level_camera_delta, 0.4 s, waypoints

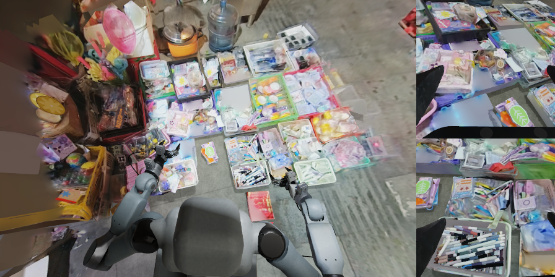R 400 1124 239, -26 62 74, 94 -1 33, 101. L -211 1076 398, 32 38 87, 94 -22 -25, 101. Camera 1504, 0 93 36, 100 0 0

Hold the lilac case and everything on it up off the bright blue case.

R439606541492501499500 L628593535472498487500
